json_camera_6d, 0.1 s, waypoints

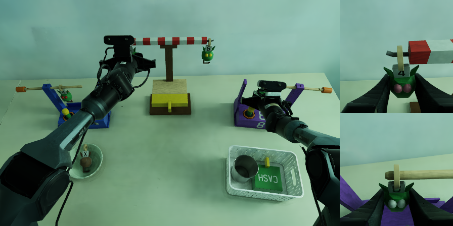R 338 -69 828, 11 -46 88, 99 10 -8, 36. L -124 -183 719, 0 -53 85, 100 0 -1, 36. Camera 766, -2 -56 -83
{"right": {"position": [0.338, -0.069, 0.828], "rotation": [0.050, -0.882, -0.468, 0.992, 0.097, -0.077], "gripper": 0.036}, "left": {"position": [-0.124, -0.183, 0.719], "rotation": [-0.006, -0.849, -0.529, 1.000, -0.003, -0.006], "gripper": 0.036}}

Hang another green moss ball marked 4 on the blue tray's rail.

{"right": {"position": [0.358, -0.069, 0.828], "rotation": [0.047, -0.883, -0.466, 0.993, 0.093, -0.077], "gripper": 0.026}, "left": {"position": [-0.124, -0.187, 0.714], "rotation": [-0.014, -0.847, -0.531, 1.000, -0.011, -0.008], "gripper": 0.026}}
